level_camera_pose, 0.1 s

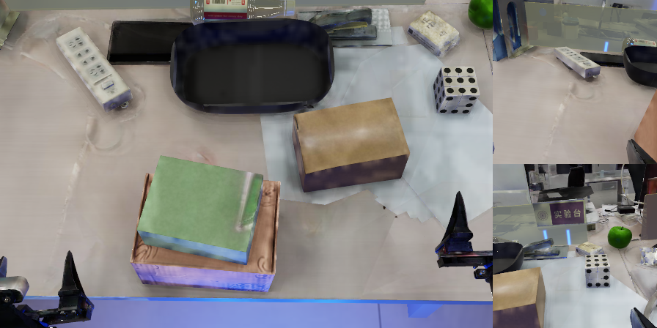R 290 672 276, -3 1 100, 100 8 3, 88. L -314 697 209, -7 13 99, 100 -3 7, 88. Camera 851, -4 89 45, 100 4 0
R572668319497501600600508503088 L421674302493513599600497507088

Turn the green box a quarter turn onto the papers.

R570667319494507600600505506076 L422674303496518598600500504088
